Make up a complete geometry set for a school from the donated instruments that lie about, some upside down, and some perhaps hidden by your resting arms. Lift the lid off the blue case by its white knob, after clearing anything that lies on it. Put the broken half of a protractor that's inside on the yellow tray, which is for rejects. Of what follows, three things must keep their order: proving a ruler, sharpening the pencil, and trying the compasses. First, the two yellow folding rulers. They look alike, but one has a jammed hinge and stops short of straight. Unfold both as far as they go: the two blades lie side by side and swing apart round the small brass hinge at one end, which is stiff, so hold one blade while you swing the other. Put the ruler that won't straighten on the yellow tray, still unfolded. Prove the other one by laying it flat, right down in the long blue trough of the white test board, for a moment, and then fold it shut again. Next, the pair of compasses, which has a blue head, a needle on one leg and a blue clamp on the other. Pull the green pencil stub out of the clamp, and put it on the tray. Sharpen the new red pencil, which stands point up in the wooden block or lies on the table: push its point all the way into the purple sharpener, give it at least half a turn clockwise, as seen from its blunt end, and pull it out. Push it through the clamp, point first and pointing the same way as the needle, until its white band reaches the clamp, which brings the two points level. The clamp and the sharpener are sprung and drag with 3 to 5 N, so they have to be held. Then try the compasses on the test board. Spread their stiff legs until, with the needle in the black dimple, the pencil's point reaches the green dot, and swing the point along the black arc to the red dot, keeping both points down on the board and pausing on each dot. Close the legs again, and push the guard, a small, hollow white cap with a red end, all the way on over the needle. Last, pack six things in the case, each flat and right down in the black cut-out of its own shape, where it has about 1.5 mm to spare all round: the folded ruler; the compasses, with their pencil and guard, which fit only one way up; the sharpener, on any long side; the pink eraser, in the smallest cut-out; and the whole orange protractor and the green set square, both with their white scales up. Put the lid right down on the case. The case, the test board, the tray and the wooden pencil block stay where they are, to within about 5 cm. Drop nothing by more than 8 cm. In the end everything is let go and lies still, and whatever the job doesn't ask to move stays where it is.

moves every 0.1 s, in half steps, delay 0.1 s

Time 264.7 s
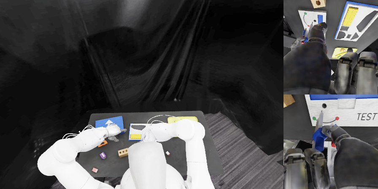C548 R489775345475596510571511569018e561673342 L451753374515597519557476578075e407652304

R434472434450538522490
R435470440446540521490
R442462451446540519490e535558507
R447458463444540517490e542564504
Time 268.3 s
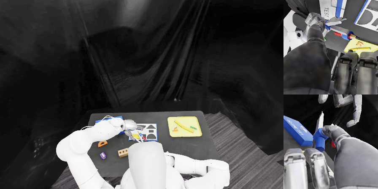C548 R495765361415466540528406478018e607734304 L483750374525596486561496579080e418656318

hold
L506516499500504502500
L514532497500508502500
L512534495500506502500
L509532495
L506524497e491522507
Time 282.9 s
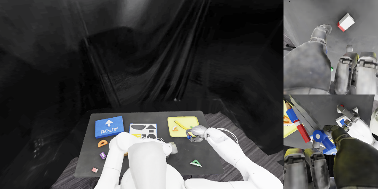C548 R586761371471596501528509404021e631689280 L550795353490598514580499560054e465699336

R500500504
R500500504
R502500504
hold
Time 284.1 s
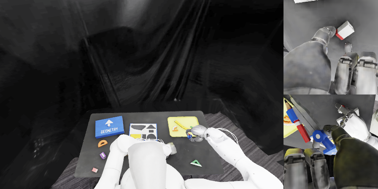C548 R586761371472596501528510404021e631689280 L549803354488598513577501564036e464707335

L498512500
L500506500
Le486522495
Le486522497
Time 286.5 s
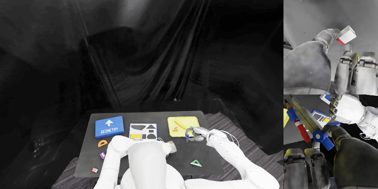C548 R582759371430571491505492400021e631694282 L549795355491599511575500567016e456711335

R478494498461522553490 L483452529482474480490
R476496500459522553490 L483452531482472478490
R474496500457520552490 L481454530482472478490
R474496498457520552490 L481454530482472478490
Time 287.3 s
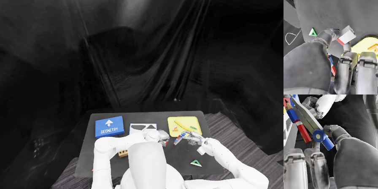C548 R571756371400492499506432427021e629704285 L541774367524596485542503591016e436712333

R464500499450512548490 L483454529480472478490
R464500499451510550490 L483454529482472480490e470488493
R460502498451508550490 L481454530482472480490e472482495
R458504498450508548490 L481452532482472478490
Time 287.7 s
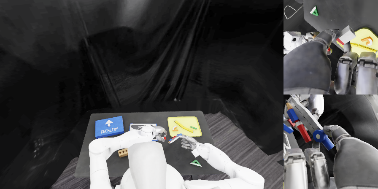C548 R565756371409462515526417452021e628708285 L539765372540589479526511596016e430712331

R456504496450508548490 L481452530482472478490
R454504498449508550490 L483454529482472478490
R452504498449506550490 L483454529482472478490e478482496
R450506497449504550490 L481454528482472478490e480472498
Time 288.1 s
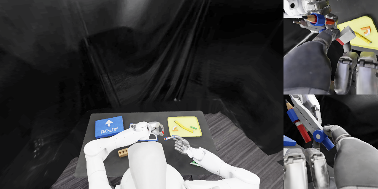C548 R554757371432440543560421486021e626714286 L534753380561576478506523597016e424712329

R450506497449504550490 L481450530482472480490
R448506497449506550490 L483452531480472480490
R444508499451506550490 L483454529482472478490
R442508499451504550490 L483454529482472478490e484468499
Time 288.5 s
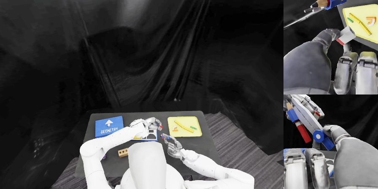C548 R543758370458441569586449508021e624720287 L531743386577562483490538592016e420709328

R442508497451506550490 L483456529482474478490e486456503
R442508497451506550490 L481450530484474480490
R440508499451506550490 L484472517487480485490
R440508499449508550490 L488490505491486489490
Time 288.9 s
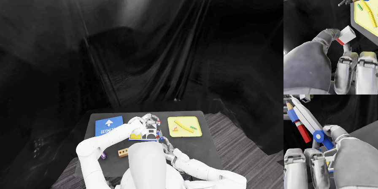C548 R532760370479457588598485516021e619728287 L527734392587548491481551584016e417704327

R438510498449508550490 L491510491494494495490e488472499
R438510498451508550490 L491522483e488462499
R464504499473504528490 L495510493
R490500497493500505490e497500508
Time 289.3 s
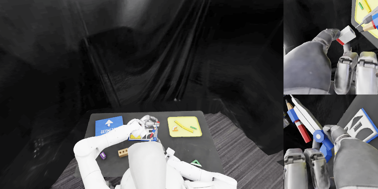C548 R518762370496490599595529507021e611739287 L525735390590544494479555581016e414701326

Re503494508
hold
hold
hold
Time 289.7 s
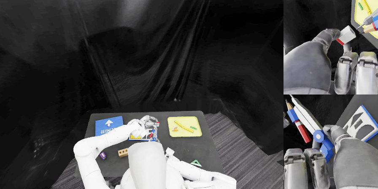C548 R517762370496492600595530506021e611739287 L525735390590544494479555581016e414701326

L498504500498498500490
L496508498494498499490
L495514493
L495514491e498476502
L499508494e500468504
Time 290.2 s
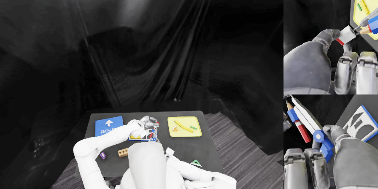C548 R517762370496492600595530506021e611739287 L524737389590543494478557579016e414701326

L498504496
L497508492
L497510494
L496508496e500482502
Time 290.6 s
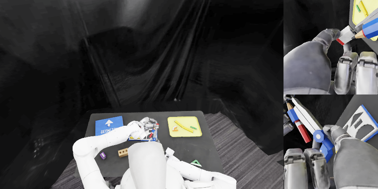C548 R517762370496492600595530506021e611739287 L524739388590544493478557579016e414697326

L497508494e502476502
L498504496
L498506496
L498508496
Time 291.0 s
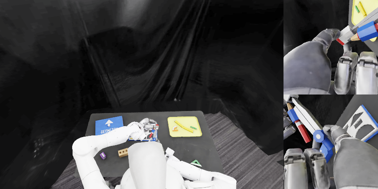C548 R517762370496492600595530506021e611739287 L524740387590544494478557579016e414694326

L498508496
L498506496e502486502
L497508494e502484502
L499506494
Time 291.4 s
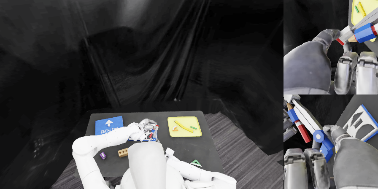C548 R517762370496492600595530507021e611739287 L523741386590543494478557579016e414694326

L499508494
L498506496
L496506496
L496508496
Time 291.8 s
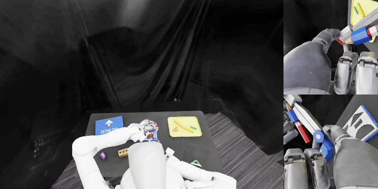C548 R517762370496492600595530506021e611739287 L523742385590543494478557579016e413693326

L498510496
L498508496e502490502
L498508496e502490502
L498506496
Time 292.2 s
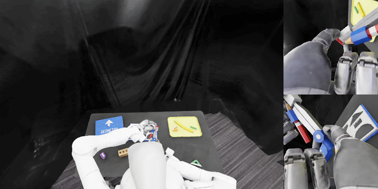C548 R517762370496492600595530506021e611739287 L523742385590543494478556580016e413692326

L498506496
L498506496
L498506496
L498506496
L498506496
L498506496
L498506498
L498508498
L498508496
L498506496
L498506496
L500506496498500500520
L500506498498500500520
L498506498498500502513
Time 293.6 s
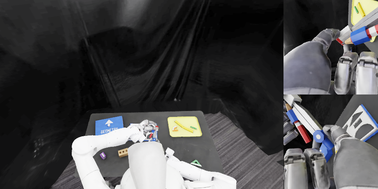C548 R517762370496492600595530506021e611739287 L523743385590543494478557580023e413692326

hold
hold
hold
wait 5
L484492501500500500526
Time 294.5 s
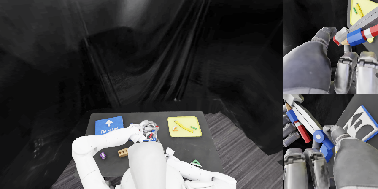C548 R517762370496492600595530506021e611739287 L523743385590544494478557579030e413692326

L470484501500500500526
L461482505500500500512
L459480504
R512494505507502493490 L472470499475494484500
